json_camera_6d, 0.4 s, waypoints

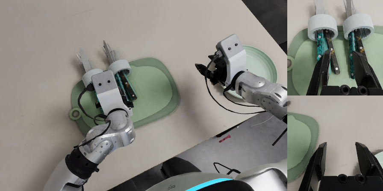R 174 -96 651, -48 -48 73, 83 -51 21, 44. L -90 -14 635, -23 -52 82, 96 -25 11, 32. Camera 675, 0 -37 -93
{"right": {"position": [0.174, -0.096, 0.651], "rotation": [-0.271, -0.711, -0.649, 0.835, -0.510, 0.210], "gripper": 0.044}, "left": {"position": [-0.090, -0.014, 0.635], "rotation": [-0.150, -0.816, -0.558, 0.960, -0.254, 0.114], "gripper": 0.032}}

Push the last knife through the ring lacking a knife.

{"right": {"position": [0.174, -0.096, 0.651], "rotation": [-0.272, -0.710, -0.649, 0.834, -0.510, 0.209], "gripper": 0.044}, "left": {"position": [-0.138, 0.021, 0.605], "rotation": [-0.149, -0.808, -0.570, 0.962, -0.251, 0.105], "gripper": 0.039}}
